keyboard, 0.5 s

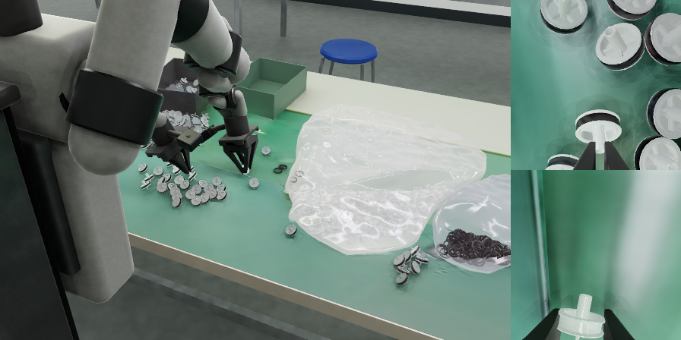R -24 682 1040, 18 96 -21, 37 13 92, 21. L -164 664 1003, 43 90 -2, -58 26 -78, 4. Camera 692, 0 55 83, 100 0 0

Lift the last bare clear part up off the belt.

R> a4 r25 w4 x6 L> d1 r2 x4
